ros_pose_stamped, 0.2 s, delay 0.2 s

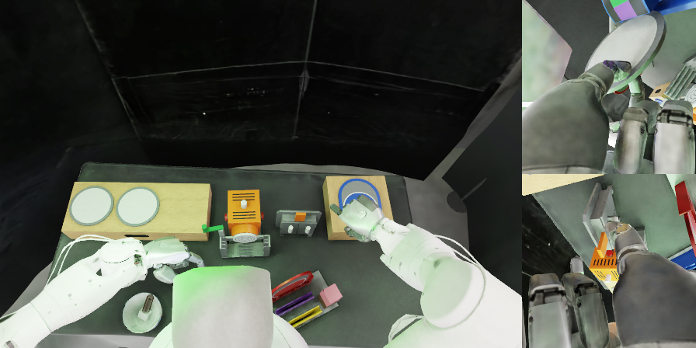R 447 -282 241, 38 3 -92, -79 -50 -35, 48, tips -52 -67 200, -50 -126 200, -26 -78 97, -6 -80 91, 13 -87 80. L 286 120 172, -34 -55 -76, 85 -52 0, 4, tips -39 89 189, -40 100 189, -25 78 97, -4 81 92, 15 85 82. Camera 48 -43 1220, 48 0 -88, 4 -100 2
right_pose: {position: {x: 0.4471, y: -0.2820, z: 0.2414}, orientation: {x: -0.851, y: 0.488, z: -0.160, w: 0.111}}
right_gripper: {position: 0.0478}
right_thumb: {thumb_x: -0.0524, thumb_y: -0.0666, thumb_z: 0.2001}
right_index: {index_x: -0.0504, index_y: -0.1259, index_z: 0.2001}
right_middle: {middle_x: -0.0256, middle_y: -0.0775, middle_z: 0.0966}
right_ring: {ring_x: -0.0056, ring_y: -0.0804, ring_z: 0.0905}
right_little: {little_x: 0.0129, little_y: -0.0865, little_z: 0.0804}
left_pose: {position: {x: 0.2864, y: 0.1201, z: 0.1718}, orientation: {x: 0.817, y: 0.461, z: -0.302, w: 0.168}}
left_gripper: {position: 0.0043}
left_thumb: {thumb_x: -0.0394, thumb_y: 0.0891, thumb_z: 0.1892}
left_index: {index_x: -0.0402, index_y: 0.1005, index_z: 0.1890}
left_middle: {middle_x: -0.0247, middle_y: 0.0784, middle_z: 0.0973}
left_ring: {ring_x: -0.0038, ring_y: 0.0806, ring_z: 0.0925}
left_little: {little_x: 0.0148, little_y: 0.0855, little_z: 0.0818}

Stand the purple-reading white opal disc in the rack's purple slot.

right_pose: {position: {x: 0.4471, y: -0.2821, z: 0.2412}, orientation: {x: -0.851, y: 0.488, z: -0.160, w: 0.111}}
right_gripper: {position: 0.0470}
right_thumb: {thumb_x: -0.0526, thumb_y: -0.0664, thumb_z: 0.2001}
right_index: {index_x: -0.0505, index_y: -0.1263, index_z: 0.2001}
left_pose: {position: {x: 0.2872, y: 0.1204, z: 0.1975}, orientation: {x: 0.818, y: 0.461, z: -0.301, w: 0.168}}
left_gripper: {position: 0.0000}
left_index: {index_x: -0.0402, index_y: 0.1004, index_z: 0.1890}
